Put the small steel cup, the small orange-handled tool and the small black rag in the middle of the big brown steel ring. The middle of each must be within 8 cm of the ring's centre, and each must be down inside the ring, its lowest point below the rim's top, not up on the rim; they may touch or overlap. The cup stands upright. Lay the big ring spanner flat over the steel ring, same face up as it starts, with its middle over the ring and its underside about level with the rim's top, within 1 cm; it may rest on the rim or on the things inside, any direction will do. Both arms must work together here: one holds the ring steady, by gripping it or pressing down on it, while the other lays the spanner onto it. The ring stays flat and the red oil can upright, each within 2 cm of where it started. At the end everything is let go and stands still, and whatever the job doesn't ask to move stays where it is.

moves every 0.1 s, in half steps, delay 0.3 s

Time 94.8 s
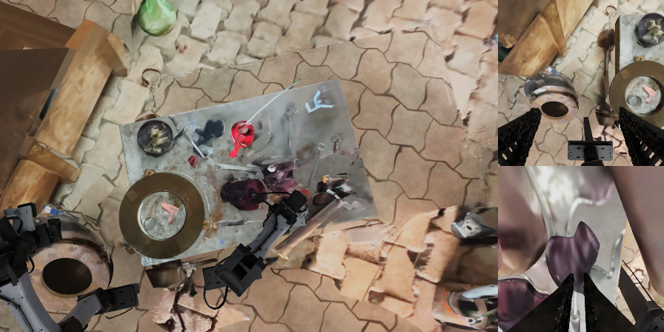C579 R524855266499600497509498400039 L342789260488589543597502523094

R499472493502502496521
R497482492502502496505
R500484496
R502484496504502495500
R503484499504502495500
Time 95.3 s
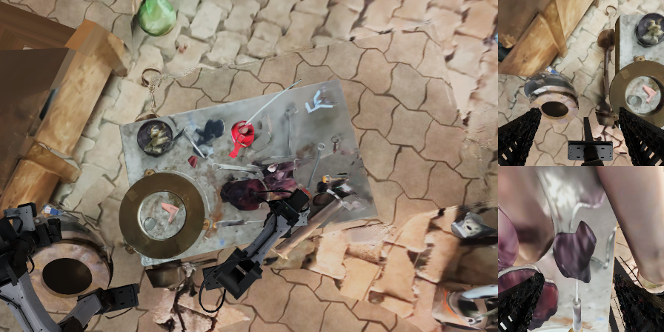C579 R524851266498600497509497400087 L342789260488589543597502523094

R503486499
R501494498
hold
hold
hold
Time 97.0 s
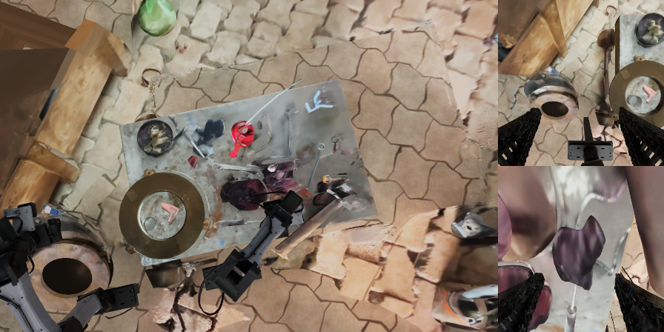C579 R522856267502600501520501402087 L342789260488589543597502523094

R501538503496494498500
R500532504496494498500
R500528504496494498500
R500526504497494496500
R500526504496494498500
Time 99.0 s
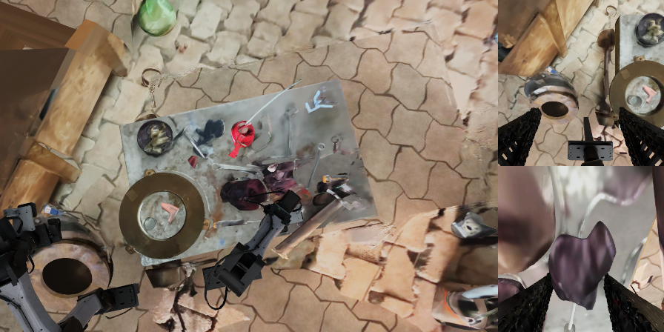C579 R522862268504600500523499403062 L342789260488589543597502523094

R498482499
R496466498
R496448498
R499430502
R502436505
R502448505
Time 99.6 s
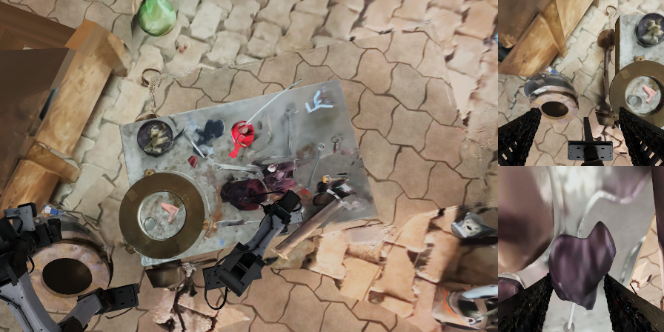C579 R521861267502600498523498403062 L342789260488589543597502523094

R500464500
R500470500
R504470506504500495490
R506470507506500496490
R506474507506500496490
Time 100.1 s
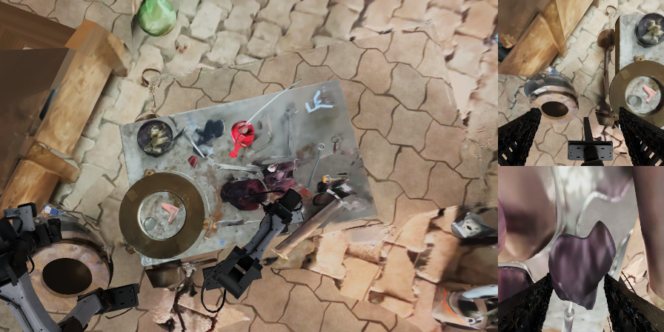C579 R521857267501600497523497403062 L342789260488589543597502523094

R504482506
R502494501
hold
hold
hold
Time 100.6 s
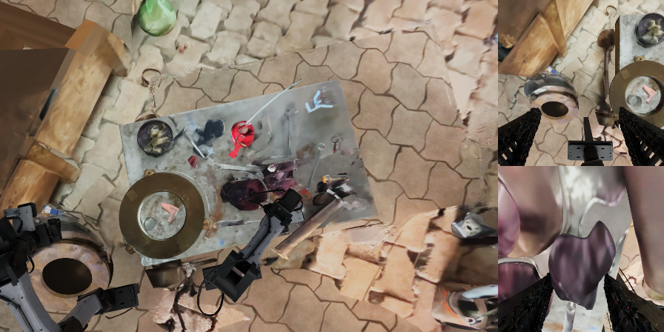C579 R522853268503600500523499403062 L342789260488589543597502523094

hold
R495476502
R490452502500498500490
R463444503500492500490
R436450501500488500490
R409470493496484503490
R405484486494488504490
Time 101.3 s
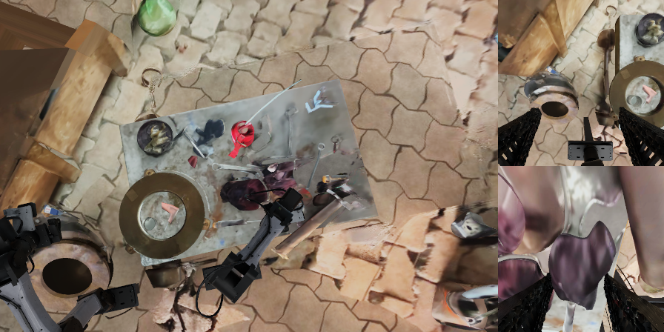C579 R521849268504600500524500403062 L342789260488589543597502523094

R405496482492490503490
R403506477491490505490
R405510476489490504490
R409510477490490502490
R410512480491490500490
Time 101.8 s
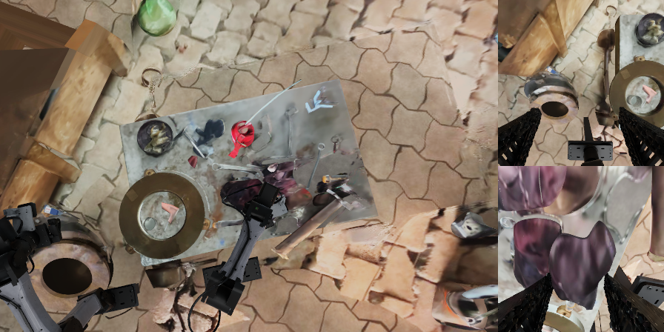C579 R503840271504600504542502409062 L342789260488589543597502523094

R413512479491490500490
R414514480491490500490
R417514479492490498490
R416514481494490499490
R417514483495490497490
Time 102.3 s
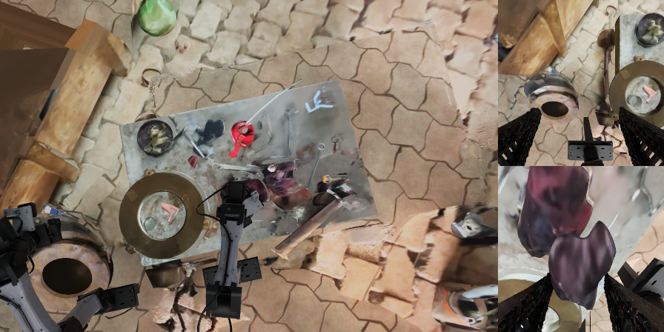C579 R485840271502600504556502417062 L342789260488589543597502523094

R420514487495490497490
R420514491495490497490
R419514499495490496490
R418512506497488496490
R414512508499488497490
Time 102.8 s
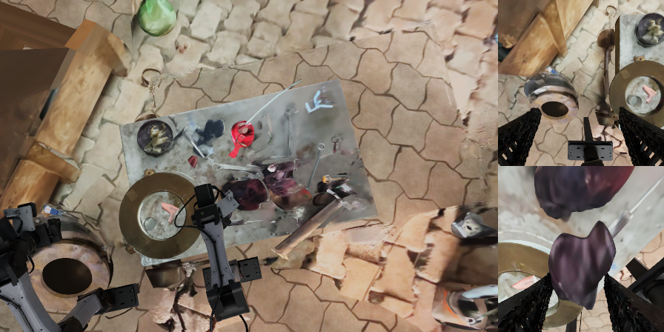C579 R466840268501600503569502428062 L342789260488589543597502523094

R413514510499488497490
R412516514501488498490
R409520515503488499490
R409524515503490499490
R406528516504490500490
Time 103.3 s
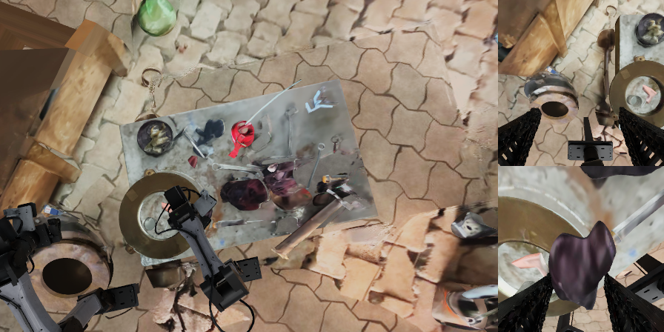C579 R449840267502600501580499440062 L342789260488589543597502523094

R406536518504492500490
R408542517504492500490
R435536516
R449544516504500500490
R456546515504500500490
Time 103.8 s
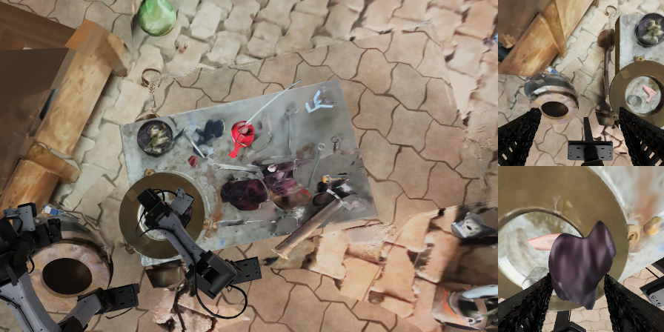C579 R432843267503600500588498452062 L342789260488589543597502523094

R454552514
R461546513504500500490
R472542513505502503490
R480540515505504503490
R485544513504504500490
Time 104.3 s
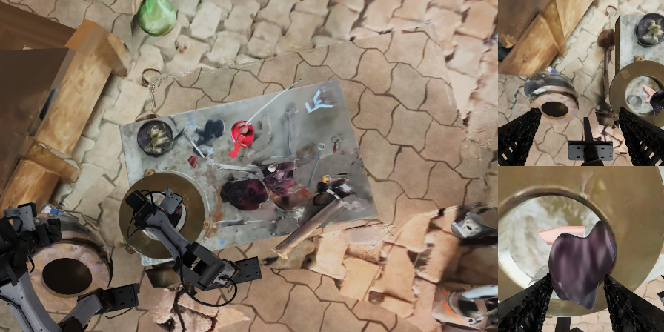C579 R423850267504600500590497457062 L342789260488589543597502523094

R490548507
R496550503500504496490
R500552500500504496490
R504554497500506496490
R504554497498506495490
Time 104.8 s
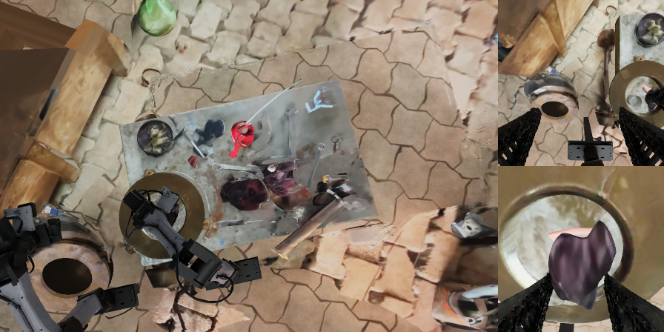C579 R420851269501600502590501457062 L342789260488589543597502523094

R504546497498506495490
R501540498500504496490
R504536497500504496490
R504536495498504495490
R507536494498504495490
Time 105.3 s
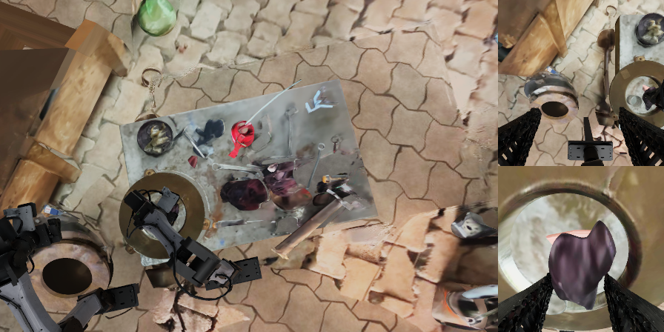C579 R419854269500600503590501457062 L342789260488589543597502523094

R507536494498504495490
R505530494498504495490
R501518498
R499506502
hold
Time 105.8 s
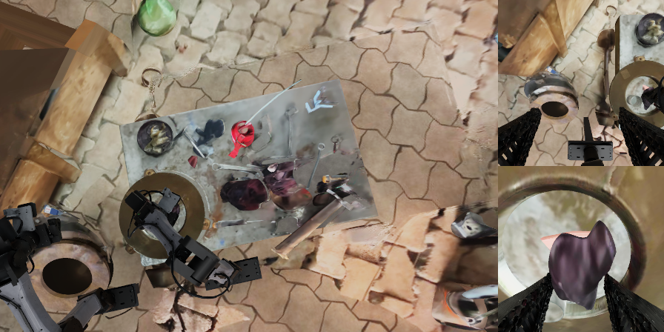C579 R420857269502600502590499456062 L342789260488589543597502523094

hold
hold
hold
hold
R503500499501500498516
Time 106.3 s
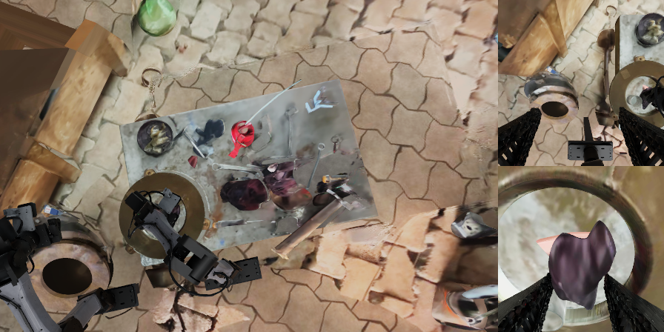C579 R420859269502600502589499455062 L342789260488589543597502523094

R502498501501500498516
R500498500500500500514
R501498498
hold
hold
R501472498 L520514494498500499488
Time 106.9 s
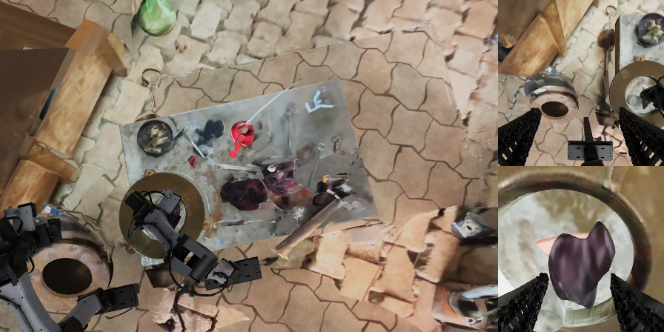C579 R420859269503600503589499455077 L342789260488589543597502523094

R501446498 L541528488496502500488
R513426510499486497500 L562544480494502499479
R521408525499472497500 L567542480496500503485
R539416540500458496500 L562540480498498504478
R558430547499448493500 L558540485498496504485
R567448547498440490493 L555544486496494503478
R563456545496436489493 L557546487495492502485
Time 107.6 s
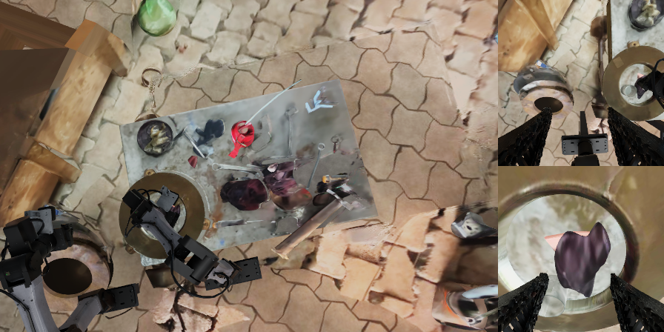C579 R420853271504600502592497461077 L354797257493592538599500516065

R556458546497432492492 L558546485495492502478
R550462548497432492495 L558544485496492503485
R551470546495432491493 L556544484496492503478
R549474545493432490495 L556544484495492502485
R550480543492432489494 L555546486495492502480
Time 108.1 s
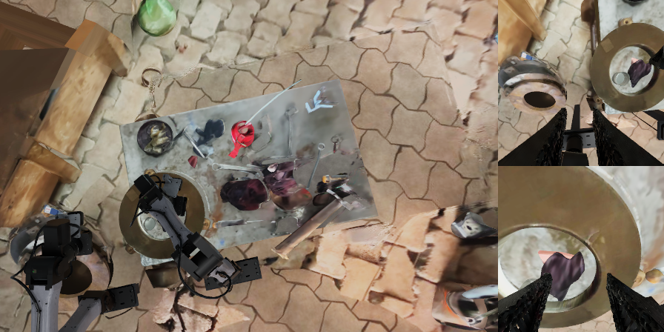C579 R432848281509600501599491494066 L371808252496595531599501511026

R549486543491432487500 L558548485495492502488
R549492541489434486494 L560550486495492502500
R549492543488434488495 L560552486492492503500
R549490543488434488493 L561556489492492503500
R550490543487434490495 L561556489492494503500
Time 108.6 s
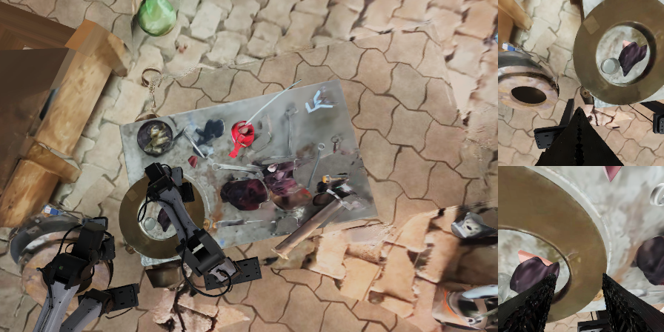C579 R439846288513599503595487527057 L384816247498597526600501507000

R549490543485434489495 L558560490493494501500
R550492543485434489500 L558560490493494501500
R550492543484434488500 L555568491494494499500
R551492542484436488500 L556572489494496499500
R552494544483436490500 L547580489494496499500
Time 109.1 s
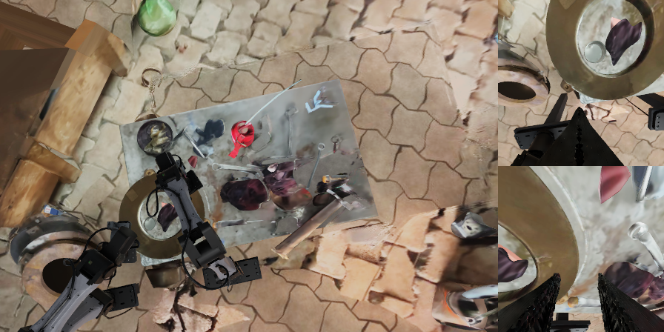C579 R449846298519598503577483562047 L399827243498598518600501504000

R554494545481436489500 L542584491495496497500
R558494547481436489500 L529586496497496496500
R554494545481440489500 L520578500
R545494532484452492500 L514556502
R538494527484458492500 L512532503
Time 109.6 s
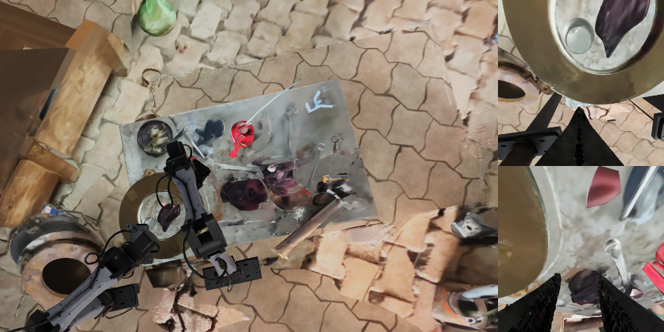C579 R456847306524597503552485584047 L407840240497599513600502503000

R535494523486464493500 L508516502
R533494524487468494500 L504512497
R533494520488472497500 L499514493
R530494516488478497500 L496514489494500504500
R526494515490482498500 L494514489494500504500
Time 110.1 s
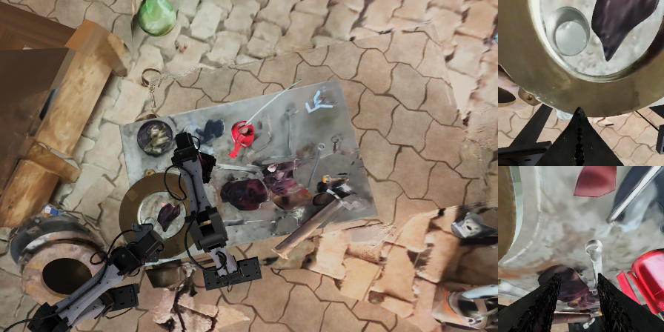C579 R463847312527596503529489595046 L409848242500599515600500504000

R525494514490484498500 L496512489494500504500
R523496513490484498500 L497506492
R525494514490486498500 L498502495
R520494509492488498500
R516494503492492498500
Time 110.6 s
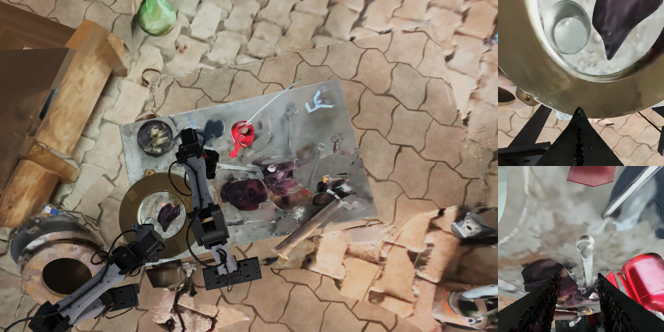C579 R467847316529596503518491598046 L409849241499599513600500504000

R513494500494494499500
R512494499494496499500
R511496501494496499500
R511494501494496499500
R509496500
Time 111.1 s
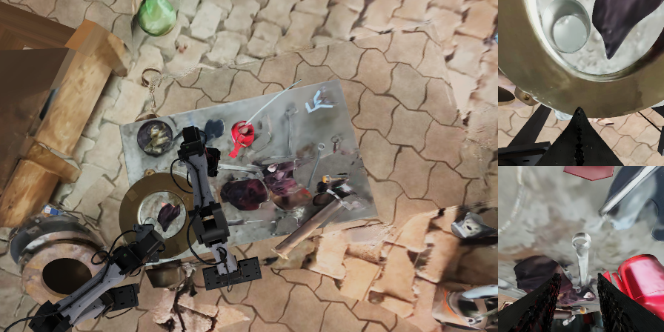C579 R468847317529596503514492599046 L409849241499599513600500504000

R508498497
R504500497
hold
hold
hold
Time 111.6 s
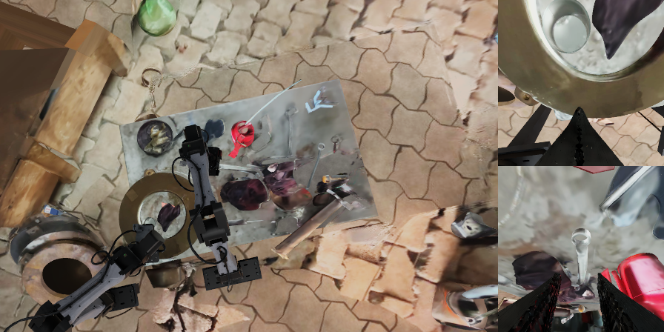C579 R469846317530595501512495599046 L409849241499599513600500504000

hold
R506516501 L500518500
R513532500 L500536500
R518550500 L501546503
R517560501 L506542507
R509550509 L511524514507500494500
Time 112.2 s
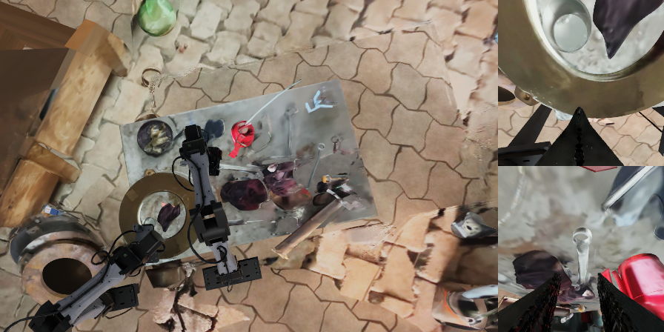C579 R470847317530595501512496599046 L409850240499599512600501504000

R503544512508498502500 L515516516508500493500
R503540512508498502500 L513512515507500494500
R502538510508498502500 L511514514506500496500
R504534511506500501500 L507514510
R504532511506500501500 L508518511
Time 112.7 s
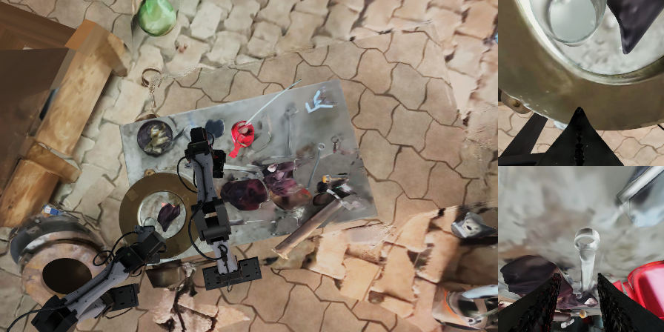C579 R473854316530595498512498599046 L408857239498599511600502504000

R505532509 L507520510
R504534506 L507524510
R504532506 L507526510
R502528505 L508526511
R502522505 L507526510
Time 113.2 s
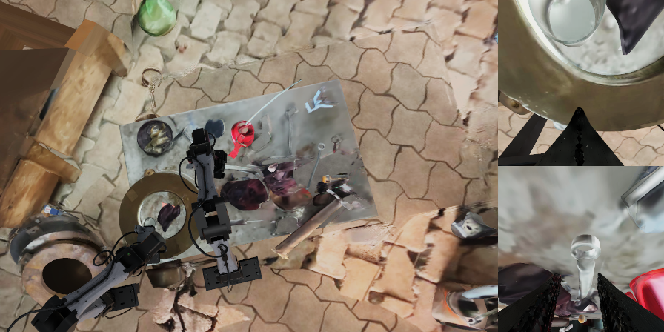C579 R473858316530595499512497599046 L408857239498599511600502504000

R502516505 L507526510
R501516503 L507526510
R501516503 L507526510
R501512503 L507526510
R500506504 L507526510
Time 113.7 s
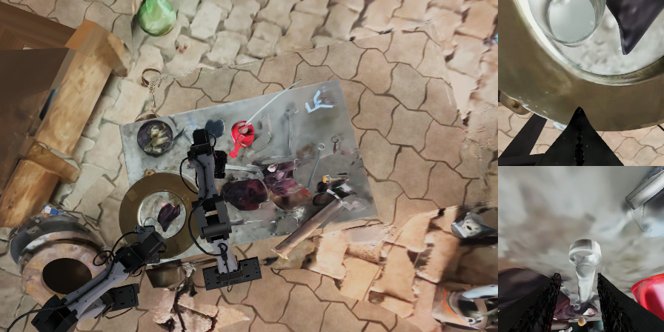C579 R474860317530595500512496599046 L408857239498599511600502504000

R500502504 L507526510
L507526510
L507526510
L507526510
L507526510
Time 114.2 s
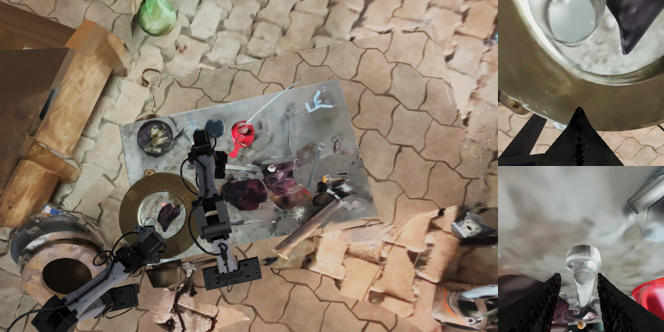C579 R474861317530596502512495599046 L408857239498599511600502504000

L507526510
R501500498500500500460 L507526510
R501498498500500500460 L507526510
R500498500500500500472 L507526510
R500498500499500502472 L507526510
R500498500499500502472 L507526510
